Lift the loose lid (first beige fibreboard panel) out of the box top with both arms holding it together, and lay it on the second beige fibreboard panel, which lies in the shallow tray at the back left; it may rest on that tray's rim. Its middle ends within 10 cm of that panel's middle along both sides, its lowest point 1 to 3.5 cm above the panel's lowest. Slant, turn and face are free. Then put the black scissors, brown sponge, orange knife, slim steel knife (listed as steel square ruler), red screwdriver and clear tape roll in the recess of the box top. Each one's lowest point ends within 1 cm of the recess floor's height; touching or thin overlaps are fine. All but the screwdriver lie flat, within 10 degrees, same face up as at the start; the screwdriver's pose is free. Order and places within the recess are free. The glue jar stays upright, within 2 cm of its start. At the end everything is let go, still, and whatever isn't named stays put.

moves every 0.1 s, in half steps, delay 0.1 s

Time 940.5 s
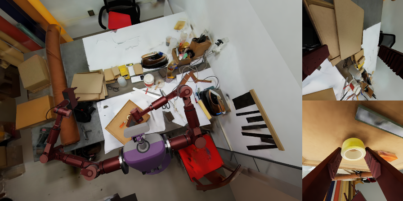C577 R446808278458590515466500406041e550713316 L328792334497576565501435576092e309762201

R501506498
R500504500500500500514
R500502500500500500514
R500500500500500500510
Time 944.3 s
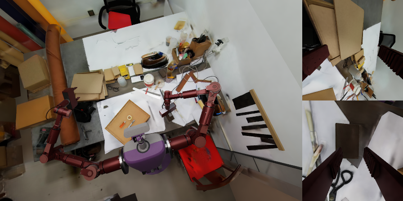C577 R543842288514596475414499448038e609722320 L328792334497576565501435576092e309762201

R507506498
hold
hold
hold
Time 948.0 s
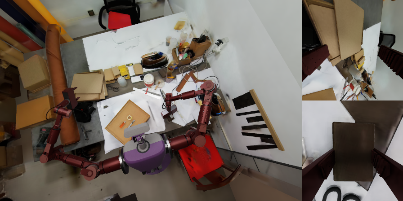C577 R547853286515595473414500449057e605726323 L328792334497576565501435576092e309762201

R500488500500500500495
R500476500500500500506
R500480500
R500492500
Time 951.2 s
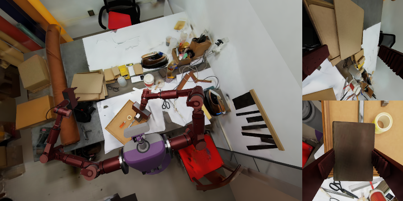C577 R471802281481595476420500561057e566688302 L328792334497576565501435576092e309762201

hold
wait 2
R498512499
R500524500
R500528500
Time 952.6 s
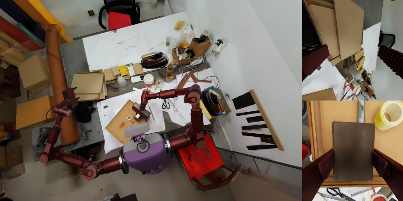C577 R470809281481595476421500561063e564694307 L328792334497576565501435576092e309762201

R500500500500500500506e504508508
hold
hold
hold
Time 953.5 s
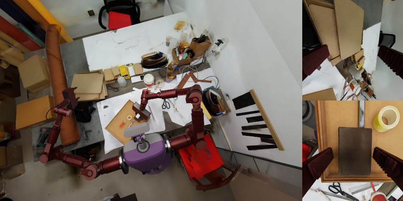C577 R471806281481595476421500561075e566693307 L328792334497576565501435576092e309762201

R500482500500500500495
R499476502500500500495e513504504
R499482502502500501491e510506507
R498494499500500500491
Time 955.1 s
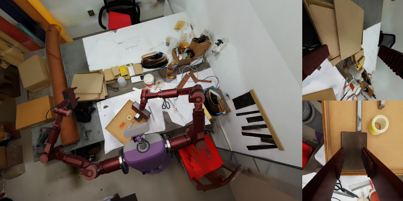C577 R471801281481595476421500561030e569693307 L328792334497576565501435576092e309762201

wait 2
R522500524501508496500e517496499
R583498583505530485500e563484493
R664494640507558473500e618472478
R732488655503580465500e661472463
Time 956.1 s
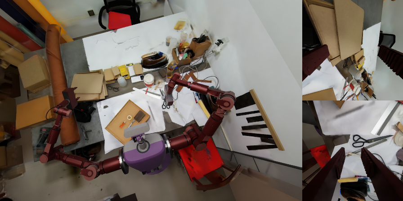C577 R540799316500598482495518598029e612688295 L328792334497576565501435576092e309762201

R613504487488540490500e577520461
R540502494497514497500e530508484
R506500500
hold
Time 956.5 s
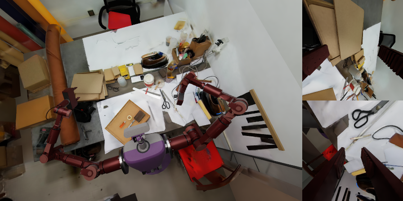C577 R560799315502597476521523595029e628691288 L328792334497576565501435576092e309762201

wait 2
R507512511496508499500e498506508
R532544537492534493500e498518527
R570584564486562485500e496536545
R616622578483582474500e496552560
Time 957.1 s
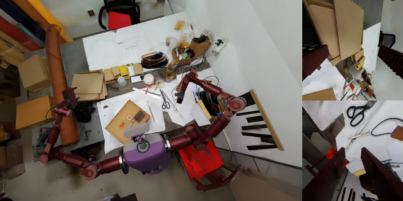C577 R565806321501596471538526589029e627694291 L328792334497576565501435576092e309762201

R657642575484590464500e497560564
R693650559487588456500e497566562
R700632536491576455500e498564554
R675600517494558458500e498552539
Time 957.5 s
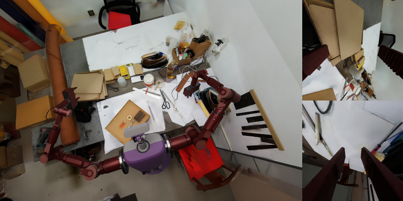C577 R600835336505592461589514544029e627706303 L328792334497576565501435576092e309762201

R614558504496534474500e499536525
R544522499499512491500e499514510
R509504499
hold
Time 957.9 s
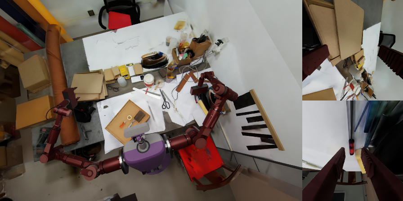C577 R620845337511590457597500523029e627712308 L328792334497576565501435576092e309762201

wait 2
R494506498500504500500
R490512499500506500500
R495516494
R500518492
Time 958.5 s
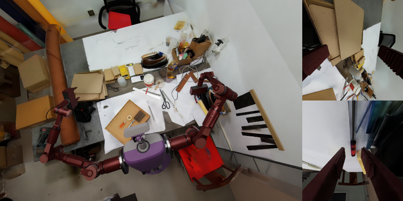C577 R619847337509590457598500521029e626713308 L328792334497576565501435576092e309762201

R502518492
R502514492
R500512492
R500514494
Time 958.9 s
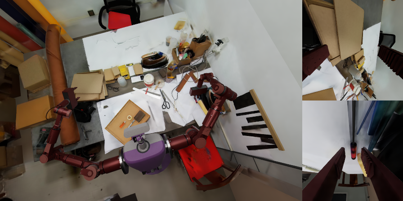C577 R619850336509590458598500521029e627714309 L328792334497576565501435576092e309762201

R502512494
R502510494
R501508496
R501508496
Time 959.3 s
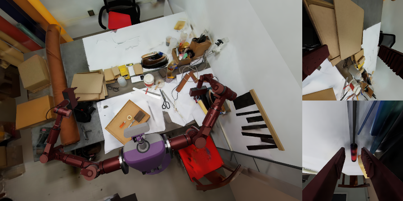C577 R619852335509590458598500521029e627715309 L328792334497576565501435576092e309762201

R501508496
R501506498
R501502498500500500471
R500500500501500498471
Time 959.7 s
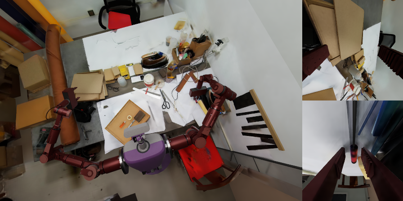C577 R619853334509590457598500521021e627716310 L328792334497576565501435576092e309762201

R500500500501500498487
R500500500500500500487e509506497
R500500500500500500487e509506497
R500488500
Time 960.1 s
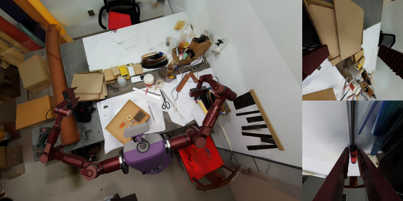C577 R619853334510590458598499521014e628716309 L328792334497576565501435576092e309762201

R500476500
R499480502
R500492500
hold
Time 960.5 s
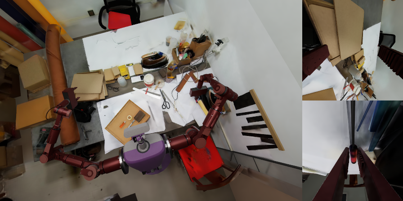C577 R620850334510590458598499521014e628714308 L328792334497576565501435576092e309762201

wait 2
R490498499499502502490e504504499
R464492493497504503490e504504499
R431486485496508505490e503504499
R400476479494510506490e503504499
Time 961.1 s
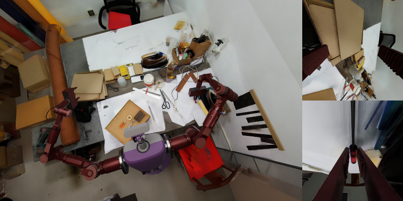C577 R614849333507590456598501518014e628715308 L328792334497576565501435576092e309762201

R375462471491512508490e505506497
R361448462491512508490e505504497
R356432457491510508490e504502495
R356416451492510506490e504502495
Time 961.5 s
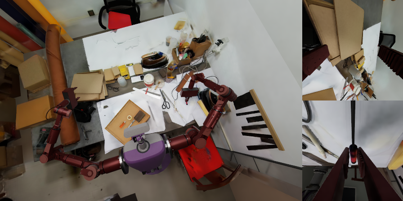C577 R587840326498587450599507508014e629716308 L328792334497576565501435576092e309762201

R364404445493508502490e503502497
R378396441496504501490e501502498
R397394440499502497490e501502498
R414394439502502494490e501502498
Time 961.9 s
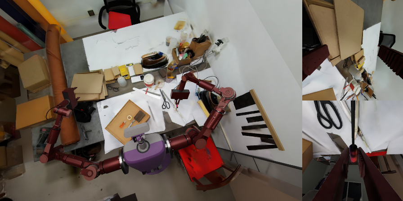C577 R559819313495584446600507501014e629716307 L328792334497576565501435576092e309762201

R434398444504500493490e498500499
R452406447507500492490e499498497
R466420454511500493490e501498498
R478432462513500493490e501498496
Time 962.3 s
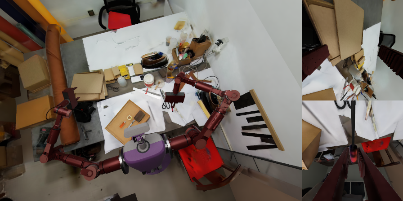C577 R546799301499586449600501500014e629716307 L328792334497576565501435576092e309762201

R489446469510502495490e501498498
R494462479508502496490e501498498
R497478489505500497490e498498499
R499492497e500500500
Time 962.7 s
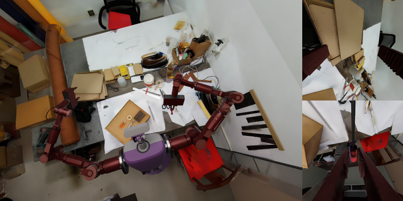C577 R543789294502589454600497499014e629715306 L328792334497576565501435576092e309762201

hold
hold
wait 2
R489500501502502501490e493496502
R461500498503506499490e471486512
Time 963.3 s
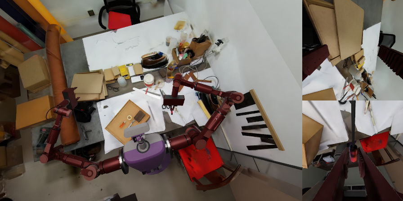C577 R543788294502589455600497498014e627715307 L328792334497576565501435576092e309762201

R420500494505514497490e438472523
R383502484505520497490e411462531
R356504471504522499490e383456530
R338508455504526499490e364454524
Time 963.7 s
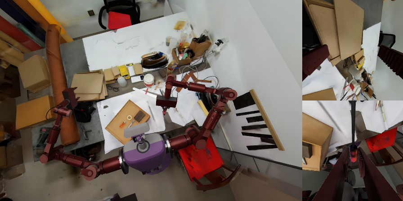C577 R523789292498591458599496486014e613709311 L328792334497576565501435576092e309762201

R323514436503528497490e344454516
R320522418501530496490e334460502
R326530401499532497490e334466488
R338534390496530499490e338474474
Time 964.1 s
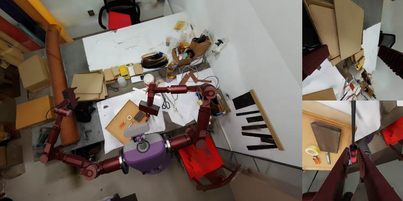C577 R486792277490591461593494462014e582700313 L328792334497576565501435576092e309762201

R356538385494528498490e350484465
R380540389495526496490e366492460
R409536404495520496490e393498460
R436530423494514498490e420502467
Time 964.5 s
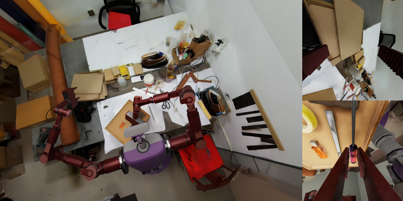C577 R457800254483590460582491444014e553697306 L328792334497576565501435576092e309762201

R463518453496508499490e454502479
R486506483e482502492
R497500497
hold
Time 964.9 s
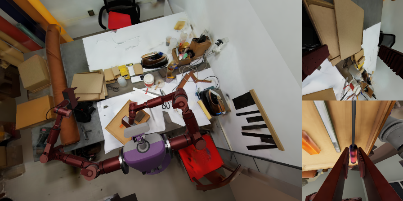C577 R450803246481589459579489440014e543697302 L328792334497576565501435576092e309762201

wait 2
R500512500
R500524500
R500526500e496534526
R500522500e499540531
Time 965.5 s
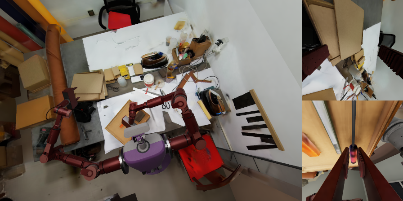C577 R450806246481589459579489439014e542699303 L328792334497576565501435576092e309762201

R501518498
R501514498
R500510500
R500508500e500520513
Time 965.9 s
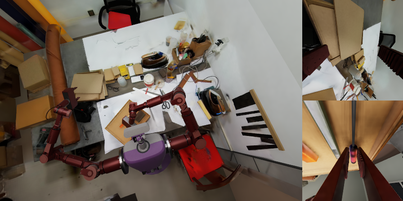C577 R450809246481589459579489439014e542704307 L328792334497576565501435576092e309762201

R500506500e500520515
R500504500500500500514
R500502500500500500514
R500500500500500500507
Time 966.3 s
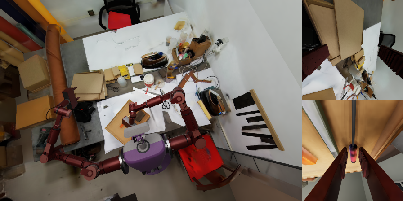C577 R450810246481589459579489439024e542706308 L328792334497576565501435576092e309762201

hold
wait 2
R500488500
R500476500
R500476500
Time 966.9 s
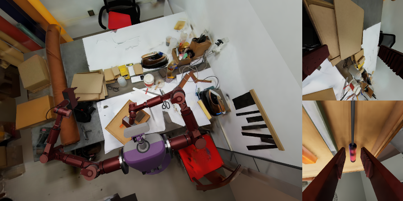C577 R450809246481589459579489439027e542706308 L328792334497576565501435576092e309762201

R500476500500500500510
R499472502500500500510
R499476502e509502505
R500490500e505506506
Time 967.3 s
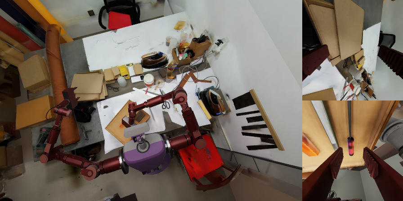C577 R450804246481589459579489440037e543704308 L328792334497576565501435576092e309762201

hold
hold
hold
R509498518502498501500e513498504
R538492565508496500500e552496521
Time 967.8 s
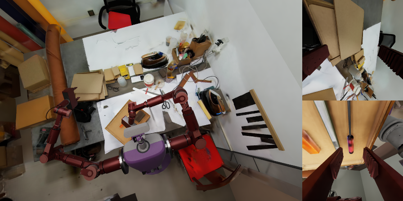C577 R451803247481589459579489440037e546704309 L328792334497576565501435576092e309762201

R580486618513492500500e601496534
R618484652515490500500e639498539
R644486663515490498500e663506535
R659490649514490496500e667514521
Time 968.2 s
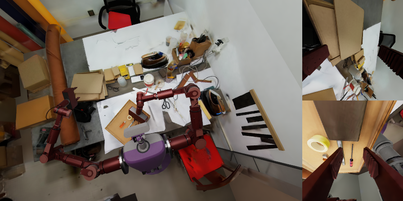C577 R470800272484593466583494445037e567704315 L328792334497576565501435576092e309762201

R655496620510490495500e653518506
R627500584508492496500e621520496
R581500549e577514495
R528498517e530506497
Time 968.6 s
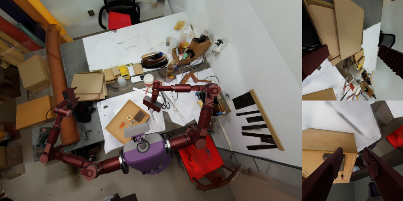C577 R499799295489595472587496450037e594707317 L328792334497576565501435576092e309762201

R505500504
hold
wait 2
R504516508504498499500e496498501
R515558532514494496500e490494499
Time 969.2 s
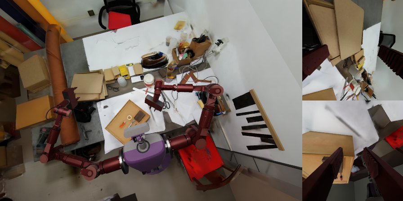C577 R501800296489596473587496450037e598708316 L328792334497576565501435576092e309762201

R533604563527490494500e484486497
R557636585538482493500e479480493
R579640594540472492500e478476491
R596628595539464489500e474474490
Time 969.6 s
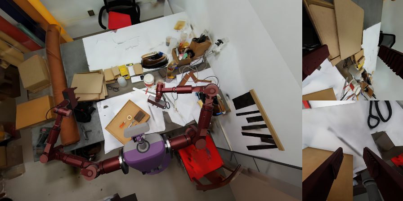C577 R510823311495600494592502460037e594705316 L328792334497576565501435576092e309762201

R603606585535460488500e472474489
R600584569529460488500e474474490
R583556549520468490500e480480491
R552530527510480495500e487486494
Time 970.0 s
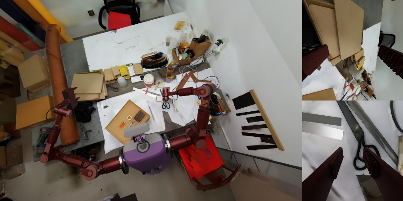C577 R531844328501598517599501488037e589700314 L328792334497576565501435576092e309762201

R520510510503492499500e497494497
R504500501
hold
hold
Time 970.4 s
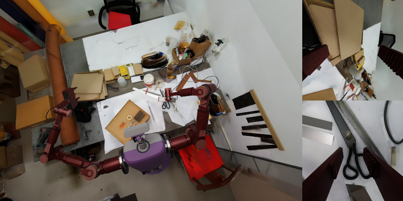C577 R535847330501598520600500495037e588699313 L328792334497576565501435576092e309762201

hold
R499510502
R496518505
R497518503
R497516503
R497514503
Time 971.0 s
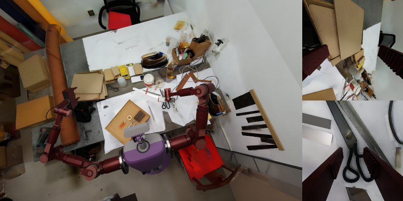C577 R535850330501598520600500495037e586700314 L328792334497576565501435576092e309762201

R497512503
R499512502500498500500
R499512502
R497508501
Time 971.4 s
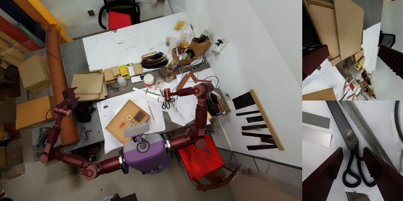C577 R534852331501598520600500496037e585702316 L328792334497576565501435576092e309762201

R499506502
R499508502
R499506502
R500502500500500500463
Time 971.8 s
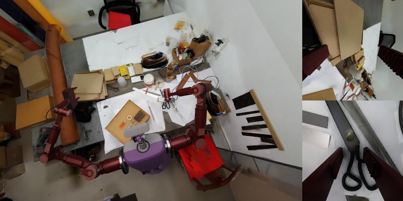C577 R534854331501598520600500496037e584703316 L328792334497576565501435576092e309762201

R500500500500500500463
R500500500500500500478
R500500500500500500478
R500500500500500500478
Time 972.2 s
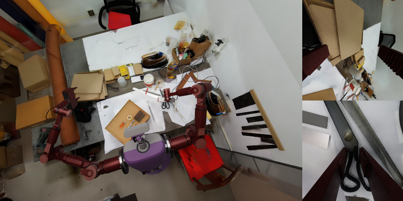C577 R534854331501598520600500496022e584703316 L328792334497576565501435576092e309762201

R500488500
R500476500
R500480500
R500492500
hold
